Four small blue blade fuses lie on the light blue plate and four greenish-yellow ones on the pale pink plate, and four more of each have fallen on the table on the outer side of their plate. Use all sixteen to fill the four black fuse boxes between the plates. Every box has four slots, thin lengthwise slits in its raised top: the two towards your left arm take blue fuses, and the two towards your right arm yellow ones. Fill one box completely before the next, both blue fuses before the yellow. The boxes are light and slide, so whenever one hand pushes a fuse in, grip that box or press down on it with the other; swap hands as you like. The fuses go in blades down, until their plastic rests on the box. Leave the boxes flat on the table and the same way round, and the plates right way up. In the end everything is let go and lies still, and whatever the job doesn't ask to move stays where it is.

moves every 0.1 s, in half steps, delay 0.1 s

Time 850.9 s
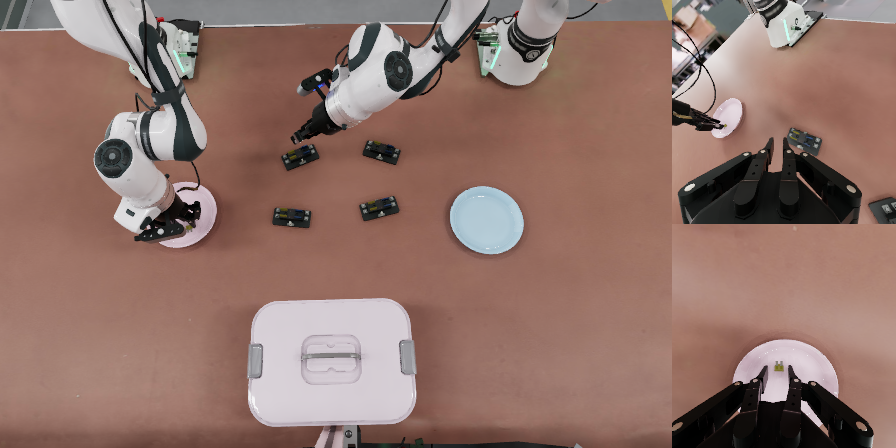C570 R400754343502600500403502478036e392607427 L472726390439579512562537569018e592609430

R502500489
R501504487
R501504487
R501504487
R501504487
R501504487
R501504487
R501504487
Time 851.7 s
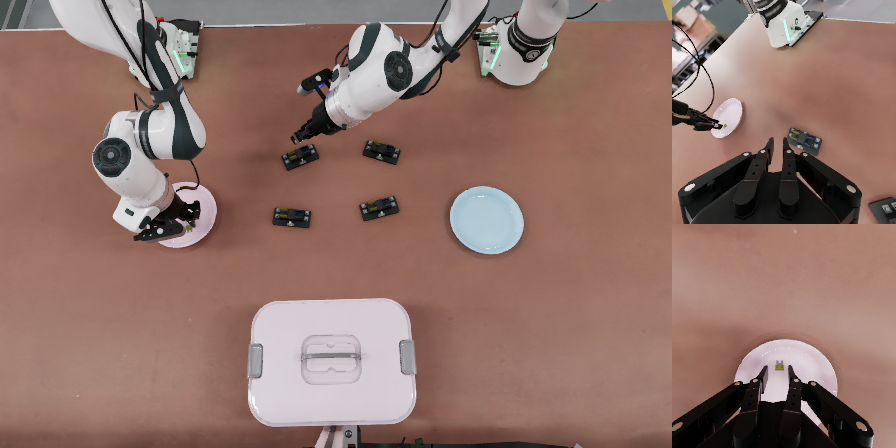C570 R400753343502600500403501477036e392606428 L472726390439579512562537569018e592609430

R501506487
R502506491
R501508494
R499506496
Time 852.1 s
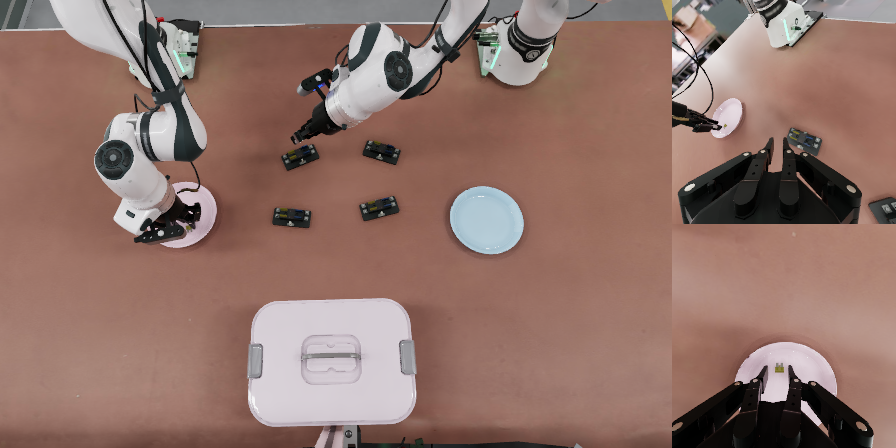C570 R400754342501600500402500478036e392607427 L472726390439579512562537569018e592609430

hold
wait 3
R500510502
R500518502
R500520502
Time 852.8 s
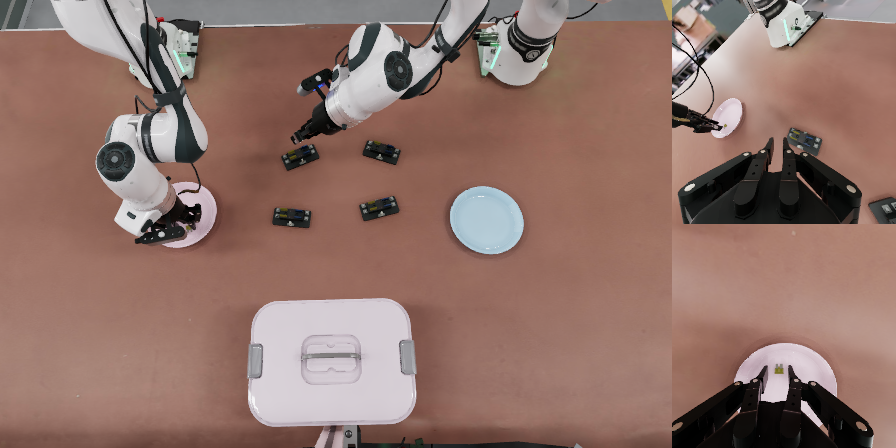C570 R400755342500600500402500478036e393608426 L472726390439579512562537569018e592609430

R500522500
R499522496
R501518494
R501516494
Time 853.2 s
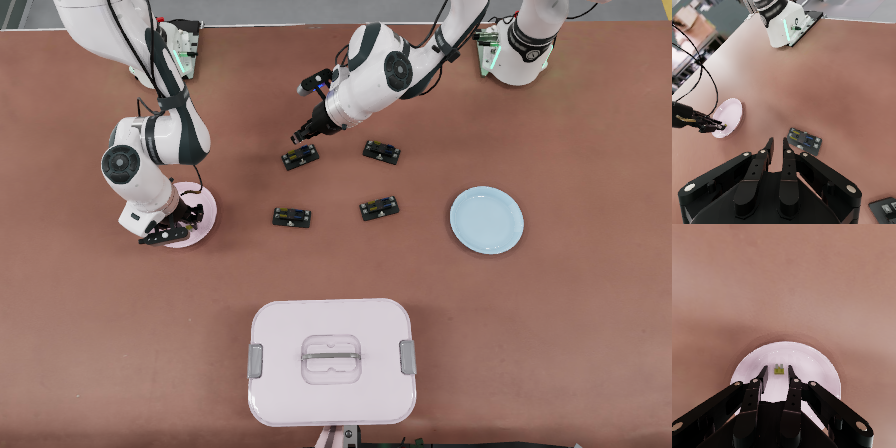C570 R400757343499600501403499478036e394609425 L472726390439579512562537569018e592609430

R502510491
R503508493
R503506493495502497500
R503506493495502497500
